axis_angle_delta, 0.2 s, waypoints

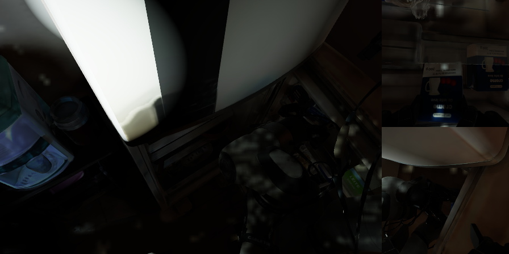R 276 -456 499, -14 64 -75, 42 -65 -63, 89. L 234 -393 337, 23 -94 -26, 97 24 0, 60. Camera 16 62 906, 46 -16 -87, -33 -95 0

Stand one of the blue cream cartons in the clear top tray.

right position: 0.0 0.0 0.0; rotation: 0.60 0.46 0.65 0.1
left position: -0.6 0.9 1.4; rotation: -0.77 -0.43 -0.47 1.4; gripper: 2.0
